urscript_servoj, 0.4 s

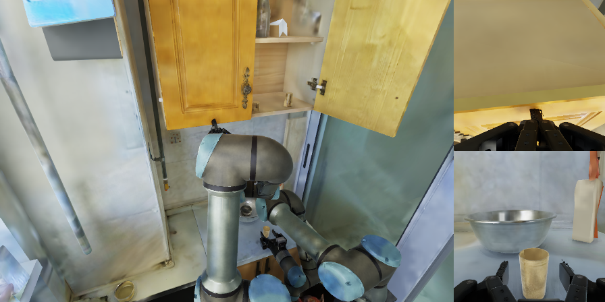R joints 94 9 116 -297 -99 -178, 462 -83 40, 99 -9 -15, -9 -100 0, 66. L joints 62 -71 121 -285 -70 27, 507 201 733, 64 6 76, -9 100 0, 0. Camera -269 436 1055, 82 -31 -49, -35 -94 0
servoj([1.6406, 0.1517, 2.0265, -5.1749, -1.7211, -3.1031]) # right
rq_move(62) # right
servoj([1.0867, -1.2412, 2.1071, -4.9685, -1.2257, 0.4663]) # left
rq_move(254) # left

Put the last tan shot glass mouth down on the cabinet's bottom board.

servoj([1.6301, 0.1504, 1.9773, -5.1290, -1.7112, -3.1082]) # right
rq_move(74) # right
